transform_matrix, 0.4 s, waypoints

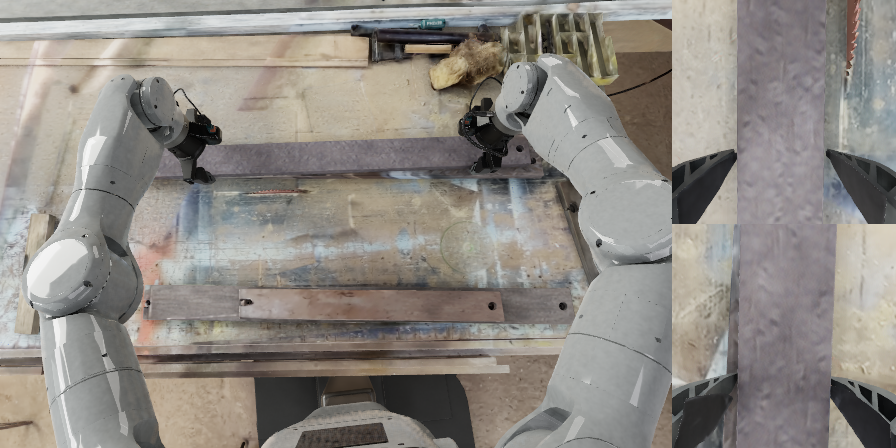R 519 -322 35, 1 17 -99, 100 -6 0, 79. L 554 251 36, 0 -17 -98, -100 6 -1, 79. Camera 169 -16 911, 24 1 -97, -9 -100 -3
right matrix: 0.055 0.998 0.009 0.519 0.984 -0.055 0.172 -0.322 0.172 -0.001 -0.985 0.035; gripper: 0.079
left matrix: -0.056 -0.998 -0.005 0.554 -0.983 0.056 -0.175 0.251 0.175 -0.005 -0.985 0.036; gripper: 0.079

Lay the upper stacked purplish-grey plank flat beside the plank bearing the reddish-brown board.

right matrix: 0.054 0.998 0.012 0.520 0.984 -0.056 0.172 -0.321 0.172 0.003 -0.985 0.034; gripper: 0.076
left matrix: -0.055 -0.998 -0.004 0.554 -0.983 0.055 -0.176 0.250 0.176 -0.005 -0.984 0.035; gripper: 0.076
